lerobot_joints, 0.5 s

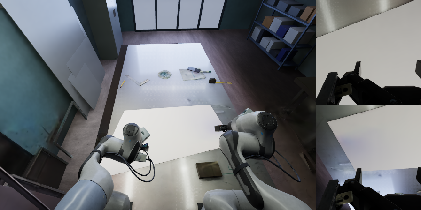R joints -2 -63 -7 -160 -4 126 -5, 350 -340 394, 48 0 -88, -1 100 0, 88. L joints -8 -45 -18 -169 -8 135 -13, 311 178 217, 19 5 -98, 6 100 6, 88. Camera -128 31 1109, 68 1 -73, 1 -100 -1
{"right_j1.pos": -1.6, "right_j2.pos": -62.8, "right_j3.pos": -7.4, "right_j4.pos": -160.2, "right_j5.pos": -4.2, "right_j6.pos": 126.3, "right_j7.pos": -5.4, "right_grip.pos": 100, "left_j1.pos": -8.3, "left_j2.pos": -44.7, "left_j3.pos": -18.2, "left_j4.pos": -169.3, "left_j5.pos": -8.1, "left_j6.pos": 135.5, "left_j7.pos": -13.2, "left_grip.pos": 100}

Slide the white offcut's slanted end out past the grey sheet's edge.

{"right_j1.pos": -1.6, "right_j2.pos": -62.8, "right_j3.pos": -7.4, "right_j4.pos": -160.2, "right_j5.pos": -4.2, "right_j6.pos": 126.3, "right_j7.pos": -5.4, "right_grip.pos": 100, "left_j1.pos": -9.5, "left_j2.pos": -29.1, "left_j3.pos": -25.9, "left_j4.pos": -167.0, "left_j5.pos": -9.9, "left_j6.pos": 144.2, "left_j7.pos": -20.5, "left_grip.pos": 100}
